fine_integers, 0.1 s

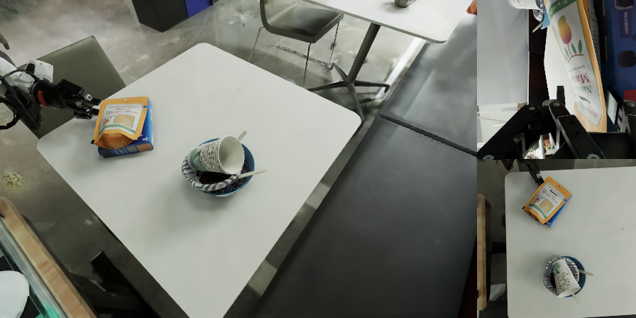R 439 273 74, 46 -86 -20, -12 16 -98, 45. Camera 303 -394 568, 43 36 -83, 63 -77 -1
43877,27330,7374,-5697,21543,-17750,4527

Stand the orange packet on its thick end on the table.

43698,26578,7106,-5692,21730,-17255,4523
